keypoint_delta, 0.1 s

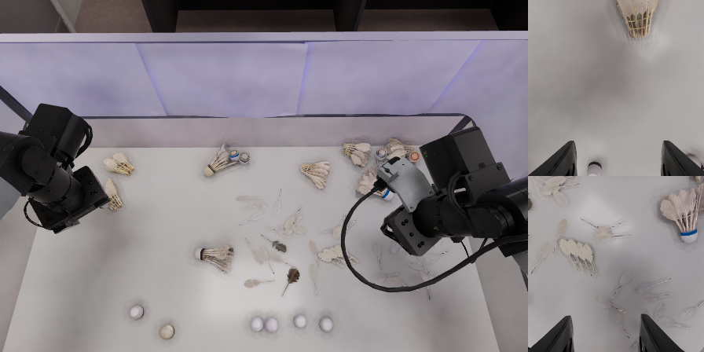R 227 553 173, -19 96 22, 79 2 61, 42. L -325 599 210, -9 99 7, 79 3 61, 52. Camera 763, 0 90 43, 100 0 0

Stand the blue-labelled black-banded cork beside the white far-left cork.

R500500500504500503496500497 L501491491495499501503500505
